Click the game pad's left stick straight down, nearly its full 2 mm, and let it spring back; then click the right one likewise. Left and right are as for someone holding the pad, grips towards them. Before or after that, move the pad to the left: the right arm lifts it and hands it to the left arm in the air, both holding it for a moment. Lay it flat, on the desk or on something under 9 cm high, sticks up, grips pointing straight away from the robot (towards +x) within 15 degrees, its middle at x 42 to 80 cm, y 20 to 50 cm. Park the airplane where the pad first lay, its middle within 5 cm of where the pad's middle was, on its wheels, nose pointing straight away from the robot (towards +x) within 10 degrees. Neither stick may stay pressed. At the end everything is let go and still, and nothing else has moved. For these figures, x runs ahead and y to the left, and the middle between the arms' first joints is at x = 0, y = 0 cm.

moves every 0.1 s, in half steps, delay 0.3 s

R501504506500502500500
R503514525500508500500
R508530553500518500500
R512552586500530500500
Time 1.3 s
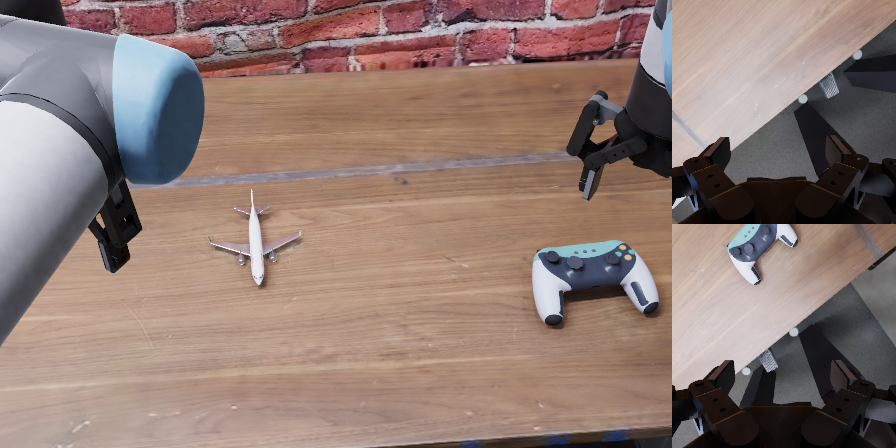C544 R566634394501600501582500443085 L442634383501600500583499445085

R514578619500542502500
R513604643500554502500
R509632660500562502500
R504656668500568502500
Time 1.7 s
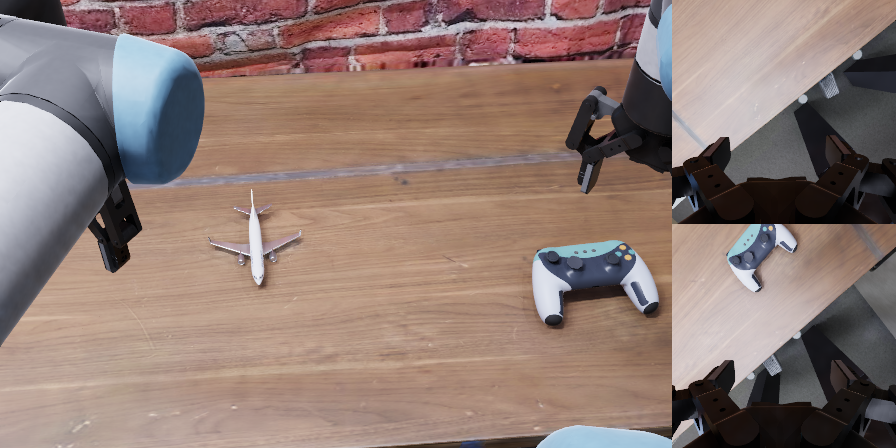C544 R567637400501600501579500438085 L442634383501600500583499445085

R498674667498570502500
R491688656498572502500
R485694641498570502500
R481690623498566500500
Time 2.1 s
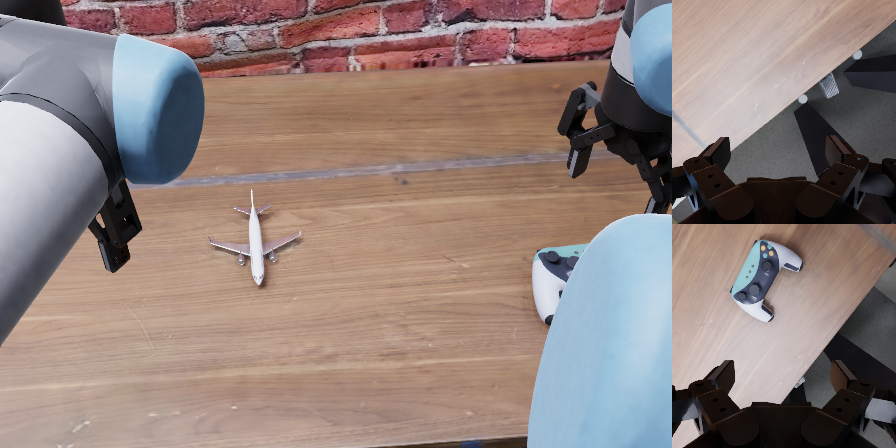C544 R569651418500600501561501421085 L442634383501600500583499445085

R478676600498558500500
R479652576500548500500
R482616552500536500500
R488576533500522500500
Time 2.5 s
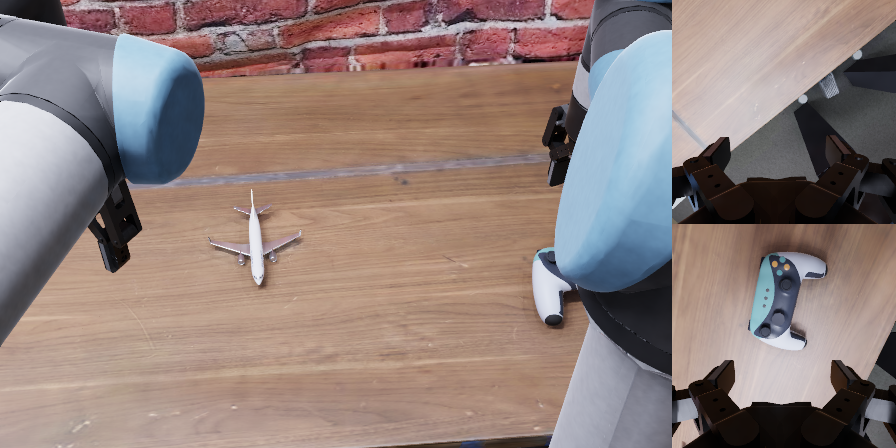C544 R568673436500600500536500407085 L442634383501600500583499445085

R492546517500512500500
R495526507498506500500
R496514502
R496508500
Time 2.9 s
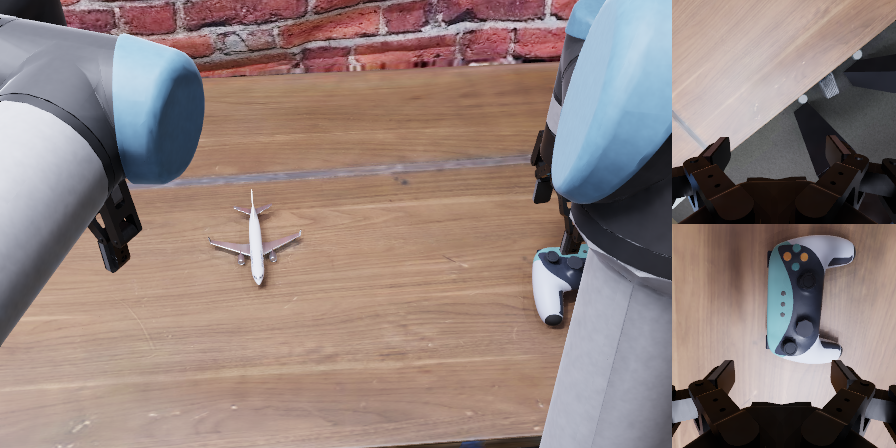C544 R566688444500600500520500402085 L442634383501600500583499445085

R498506498
R498504498
R498504498
R498504498
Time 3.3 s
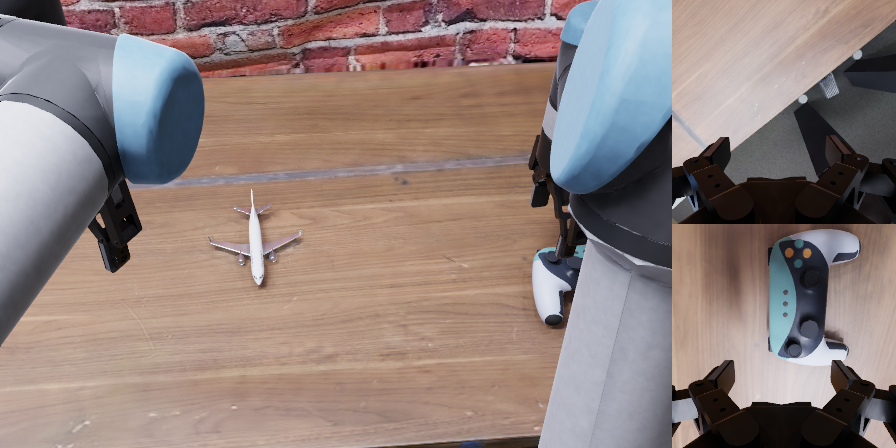C544 R565690445500600500518500402085 L442634383501600500583499445085

R498504498
R498504498
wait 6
R500500498500500500460
R500502498500500500460
R502504498500500500460
R502506496
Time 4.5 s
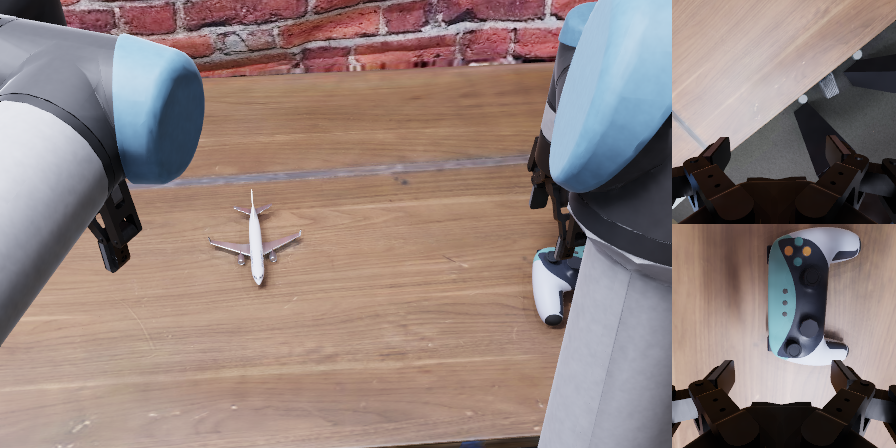C544 R565690444500600500518500402085 L442634383501600500583499445085

R502506496500500500460
R502506496500500500460
R502506496500500500460
R504508497500500500460
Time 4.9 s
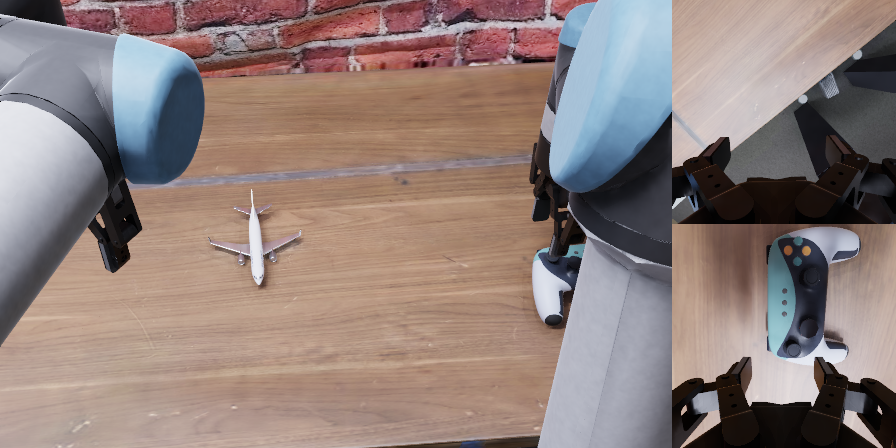C544 R565690444500600500518499402050 L442634383501600500583499445085

R504508497500500500469
R504508497502500500483
R504508497502500500494
R504508497
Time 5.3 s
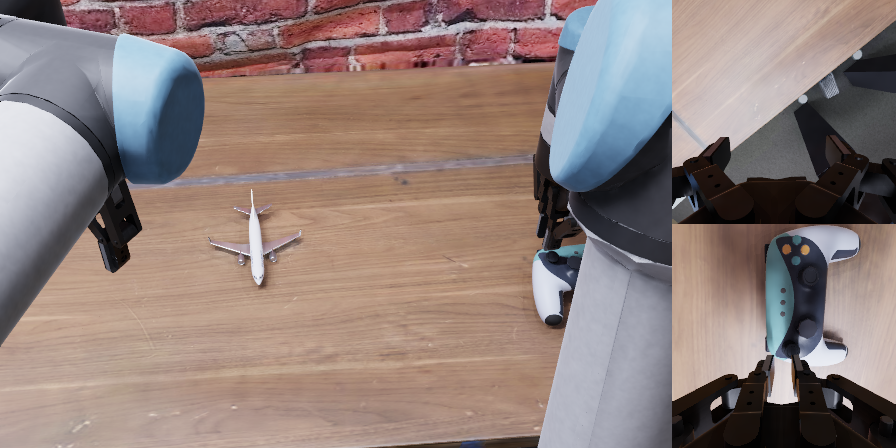C544 R565691444500600499518499402011 L442634383501600500583499445085

R504506497
R504504498
R502504498
R502506498
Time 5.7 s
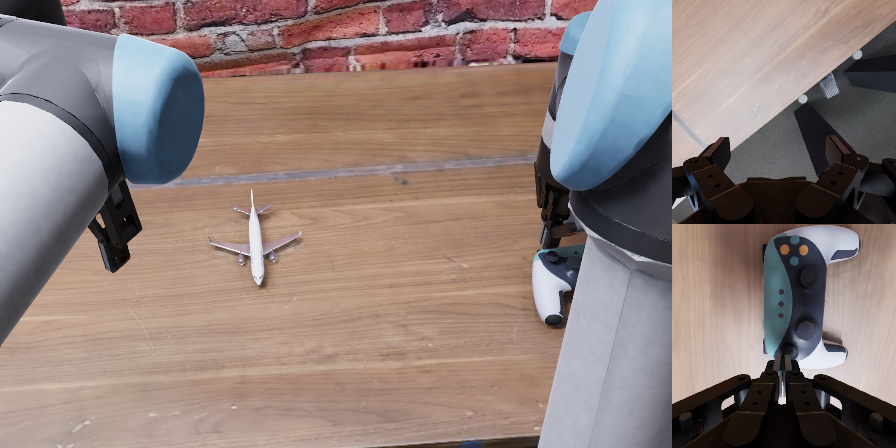C544 R566692443500600500518500402001 L442634383501600500583499445085

R502506498
R502506498
R504506497
R504508497
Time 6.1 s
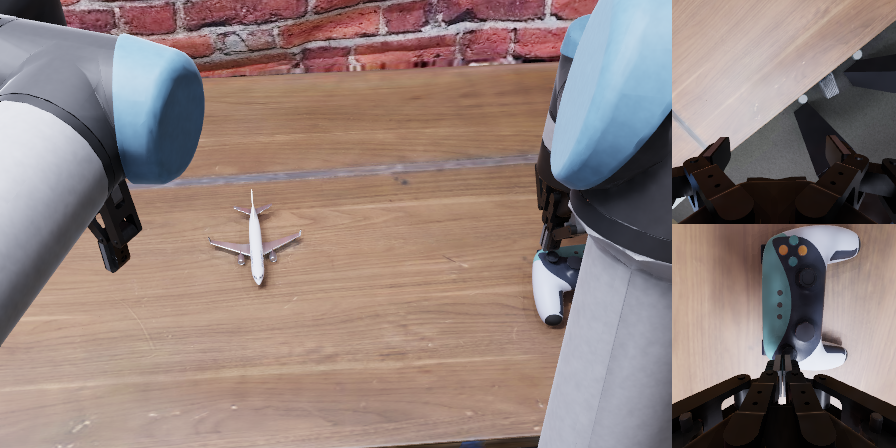C544 R566693443500600500518500402001 L442634383501600500583499445085

R504506498
R502506498
R502506498
R502506498
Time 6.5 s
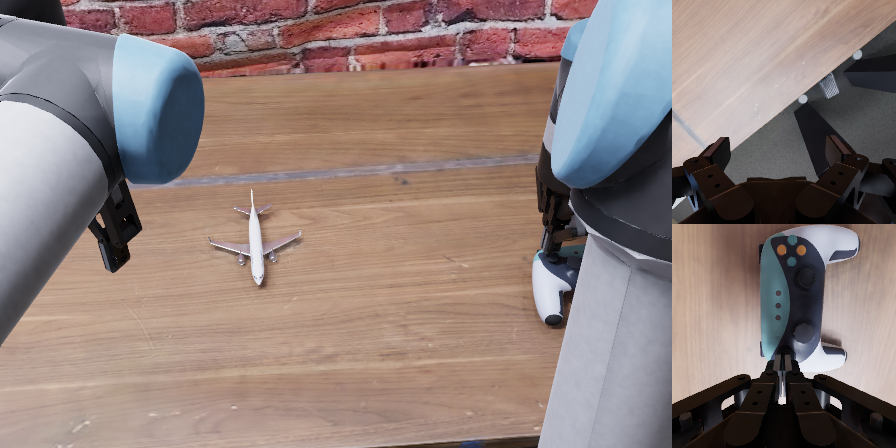C544 R566694443500600500518500402001 L442634383501600500583499445085

R502506498
R502506500
R502506500
R502504500
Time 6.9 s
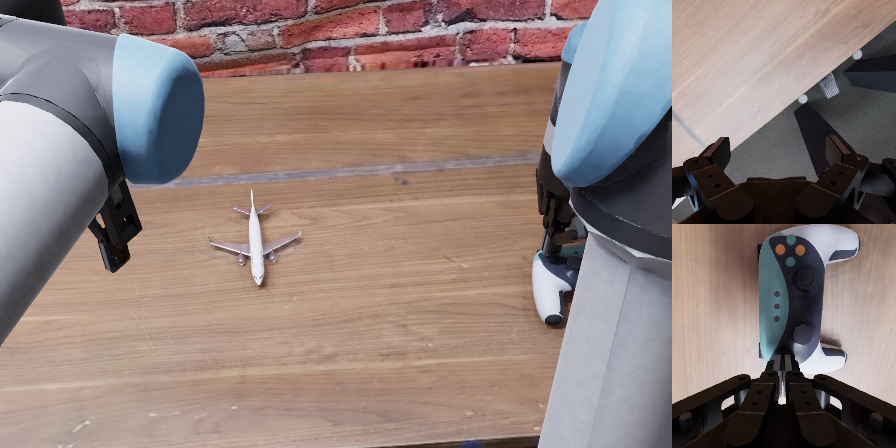C544 R566694442500600500518500402001 L442634383501600500583499445085

R502504500
R502504500
R502506500
R500506500
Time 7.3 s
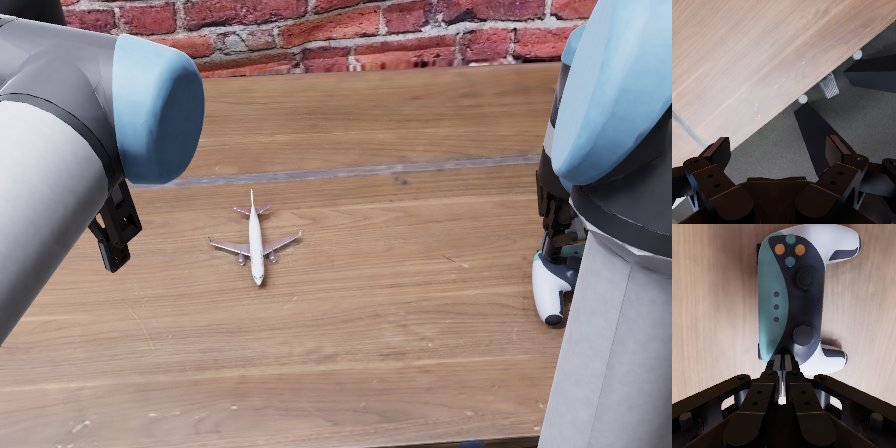C544 R566695442500600500518500402001 L442634383501600500583499445085

R500506500
R500506500
R500500500
hold
R500498498
R500496498
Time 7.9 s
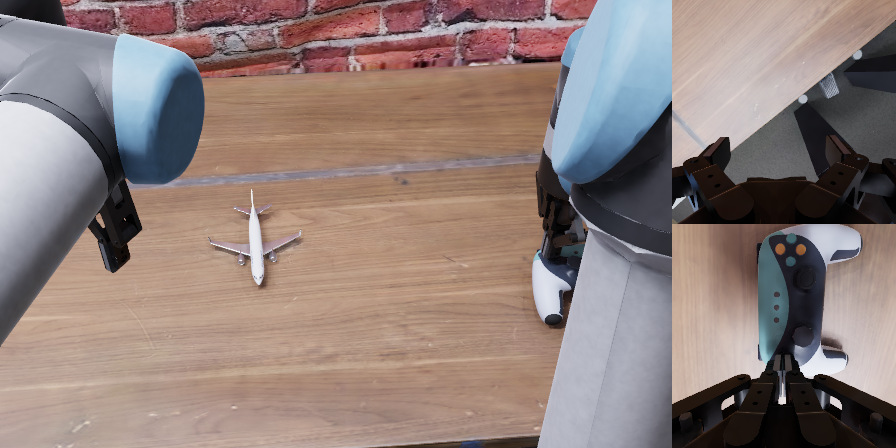C544 R566695443500600500518500402001 L442634383501600500583499445085

R500494500
R500494500
R500486500
R500478500
R512468501
R526458501
R526462503
R522470503
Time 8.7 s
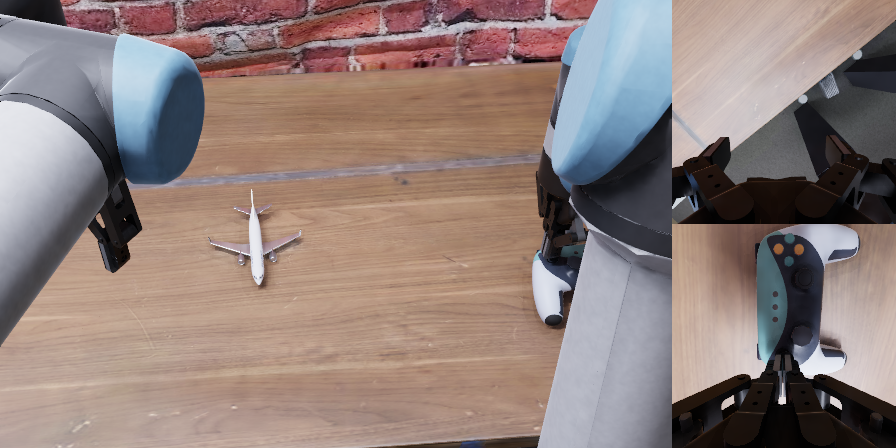C544 R566695442500600500518500402001 L442634383501600500583499445085

R514480504
R507486505
R505490505
R503490504
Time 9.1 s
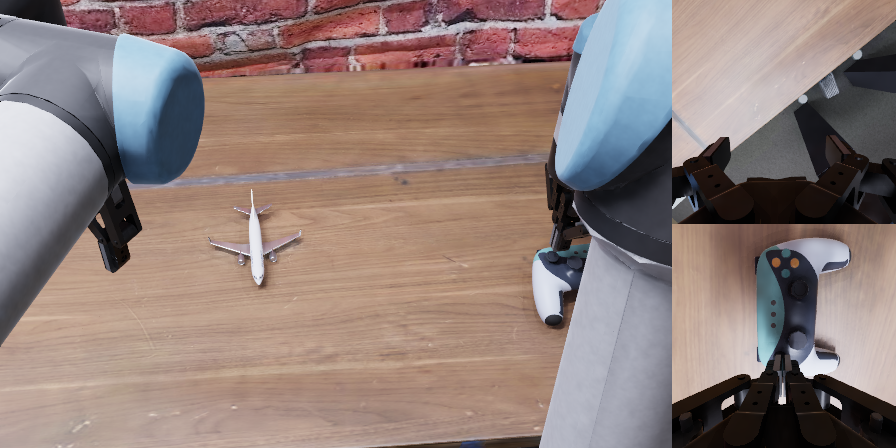C544 R569691442500600500518500402001 L442634383501600500583499445085

R503492504
R502492504
R502492504
R502492504
R502492504
R502492504
R502492504
R502494504
R502496502
hold
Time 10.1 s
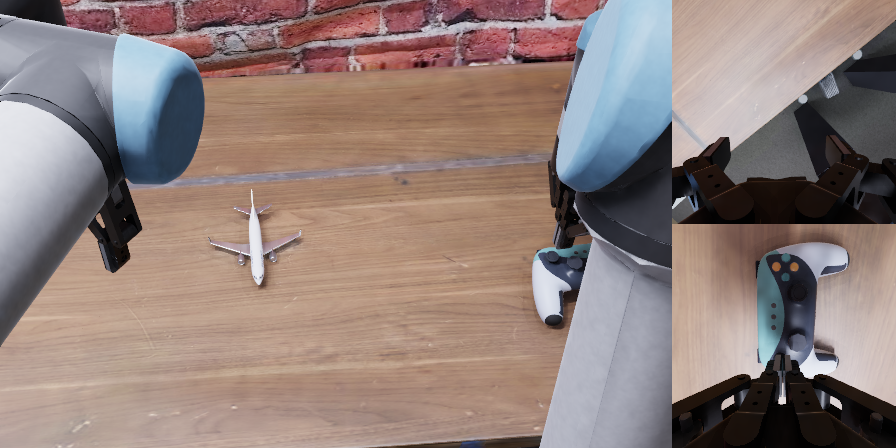C544 R569690442500600500518500402001 L442634383501600500583499445085

hold
hold
hold
R534510498
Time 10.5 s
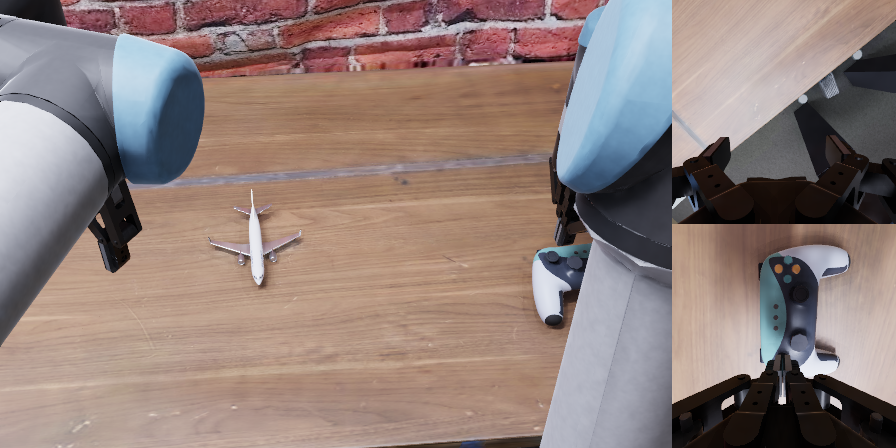C544 R570689443500600500518500402001 L442634383501600500583499445085

R597528496498502500499
R630536493
R616534492
R582526492
R547518494
R523512495
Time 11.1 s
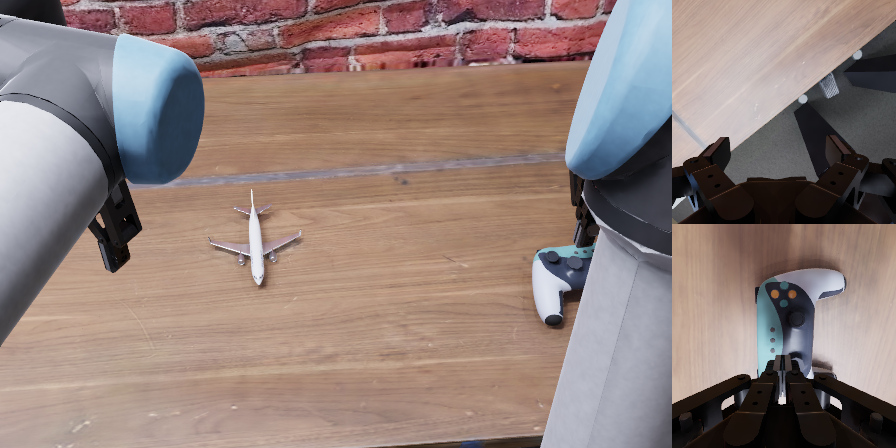C544 R578691443500600500517500402001 L442634383501600500583499445085

R511510495
R505508495
R500508496
R498508496
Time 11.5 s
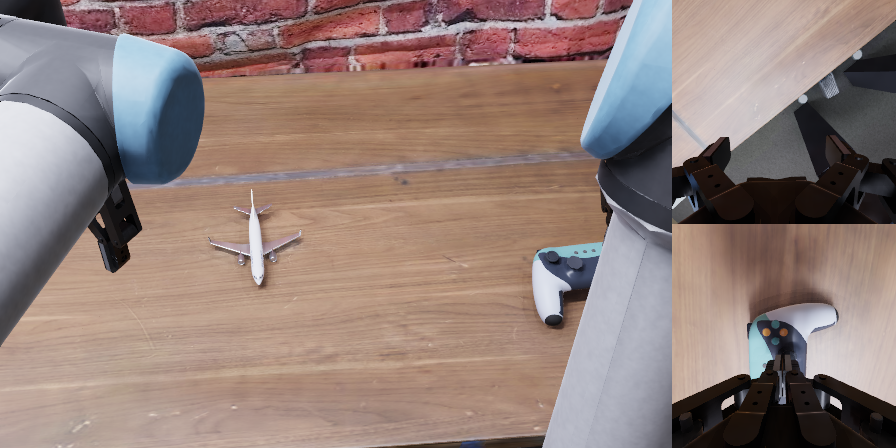C544 R586693442500600500517500401001 L442634383501600500583499445085

R498506498
R498506498
R498506498
R498504498
R498504498
R498504498
R498504498
R498504498
R498504498
R498504498
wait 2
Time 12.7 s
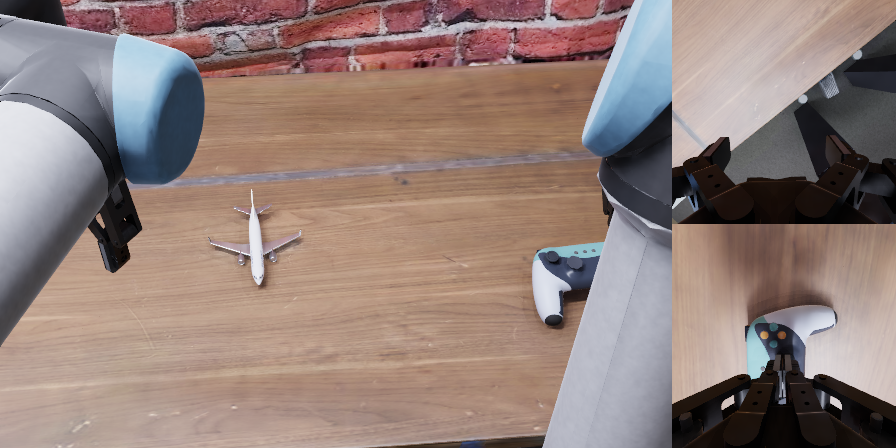C544 R586694442500600500517500401001 L442634383501600500583499445085

hold
hold
hold
R500500502
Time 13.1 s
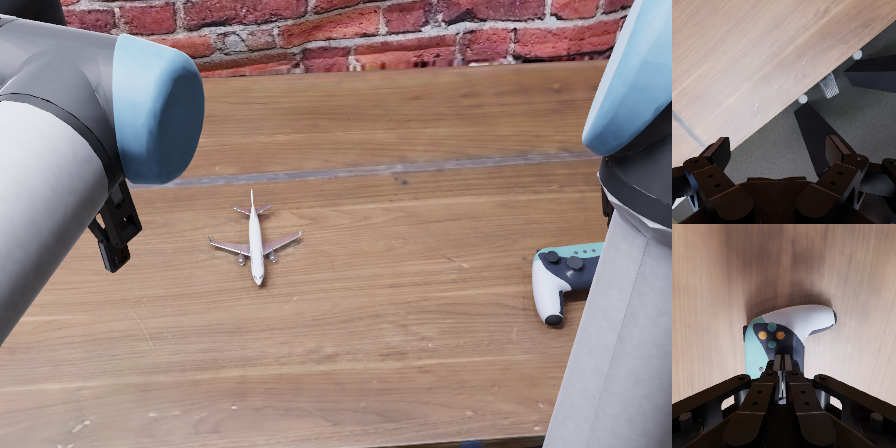C544 R586694442500600500517500401001 L442634383501600500583499445085

R500502500
R500504500
hold
R500504500
R500504500
R500504500
R500504500
R500506500
R500506500
R500506500
R500506500
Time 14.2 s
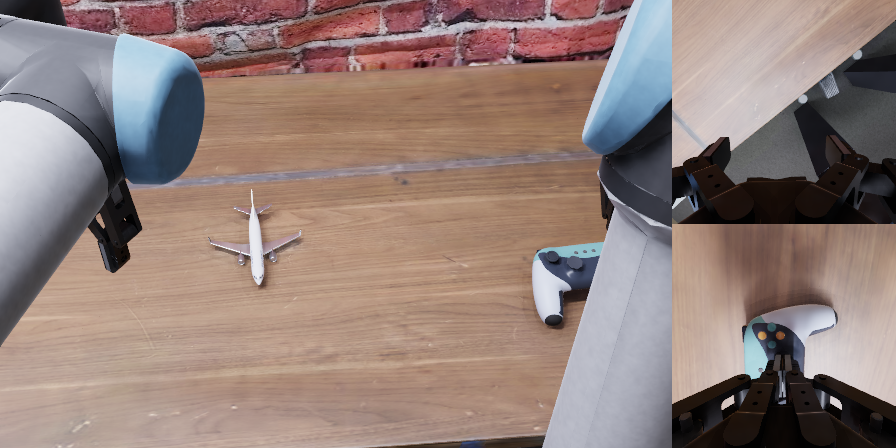C544 R586695442500600500517500401001 L442634383501600500583499445085

R500506500
R500500500
hold
R500498498
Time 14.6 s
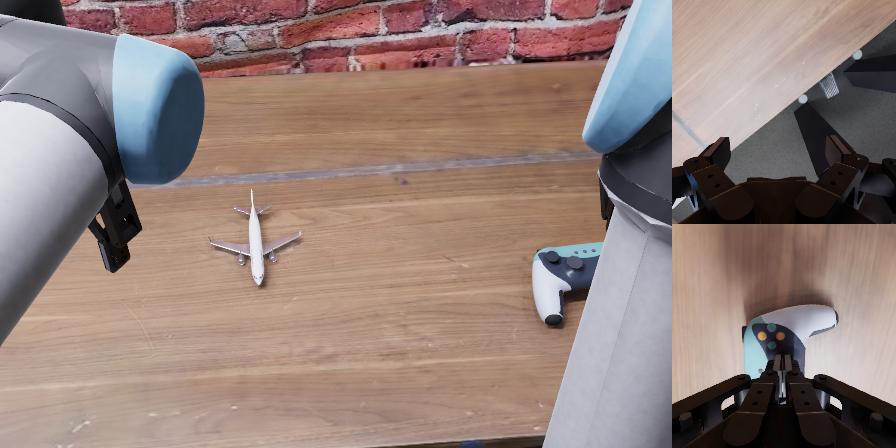C544 R586695442500600500517500401001 L442634383501600500583499445085

R500496498
R500494498
R500494498
R500494500
R500494500
R502496502
R502494502
